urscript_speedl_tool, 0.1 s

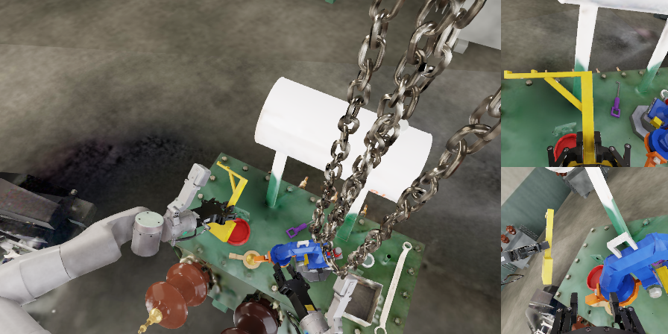R 88 916 244, -37 28 89, 76 64 12, 41. L -63 891 409, 64 57 52, 73 -23 -64, 14. Camera 1107, 0 86 52, 100 0 0

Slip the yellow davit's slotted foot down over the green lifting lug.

speedl(in_tool([-0.034, -0.068, 0.088, 0.19, 0.04, 0.14]), a=5) # right
rq_move(110) # right
speedl(in_tool([-0.009, -0.019, 0.005, 0.05, -0.04, 0.00]), a=5) # left
rq_move(255) # left
